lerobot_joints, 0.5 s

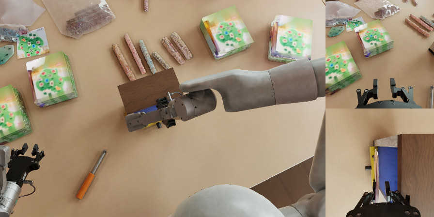R joints 97 33 -109 -114 61 55 12, 381 -12 179, 26 27 -93, 96 3 27, 15. L joints -50 103 88 -113 -77 -5 -8, 397 383 195, 77 -31 -56, -38 -92 -1, 24. Camera 130 64 1126, 27 -9 -96, -32 -95 0
{"right_j1.pos": 96.5, "right_j2.pos": 33.2, "right_j3.pos": -108.8, "right_j4.pos": -113.7, "right_j5.pos": 60.5, "right_j6.pos": 55.0, "right_j7.pos": 11.8, "right_grip.pos": 21, "left_j1.pos": -49.7, "left_j2.pos": 103.1, "left_j3.pos": 87.8, "left_j4.pos": -113.2, "left_j5.pos": -77.0, "left_j6.pos": -4.6, "left_j7.pos": -8.0, "left_grip.pos": 34}

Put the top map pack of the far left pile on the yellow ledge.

{"right_j1.pos": 98.4, "right_j2.pos": 34.6, "right_j3.pos": -107.9, "right_j4.pos": -115.5, "right_j5.pos": 61.2, "right_j6.pos": 56.0, "right_j7.pos": 13.3, "right_grip.pos": 19, "left_j1.pos": -49.7, "left_j2.pos": 103.1, "left_j3.pos": 87.8, "left_j4.pos": -113.2, "left_j5.pos": -77.0, "left_j6.pos": -4.6, "left_j7.pos": -8.0, "left_grip.pos": 35}
